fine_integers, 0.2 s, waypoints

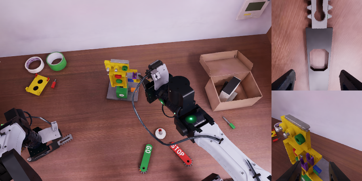R 380 -54 304, 83 50 -24, 52 -86 0, 34. L 236 383 46, 0 0 -100, -90 -44 0, 53. Camera -1 1 919, 47 -3 -88, -9 -100 -2
37981,-5417,30381,-21576,-5987,-16929,3415,23560,38292,4566,-26629,16590,-41,5255

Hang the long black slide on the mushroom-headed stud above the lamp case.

37981,-5422,30367,-21537,-5969,-16944,3404,23560,38292,3166,-26826,16574,-47,5228
